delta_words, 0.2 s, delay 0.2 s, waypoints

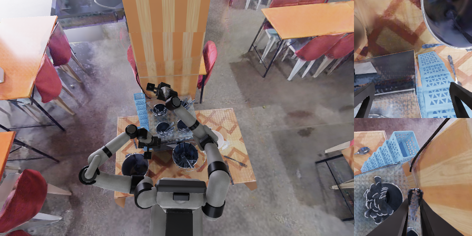R -104 935 711, -50 74 45, 20 -41 89, 14. L -149 1130 434, -1 100 1, -100 -1 2, 89. Camera 1398, 1 87 50, 100 -2 0

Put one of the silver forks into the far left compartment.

R left 20 up 4 away 6 tipnear 9 ccw 2 tipleft 7 close 14
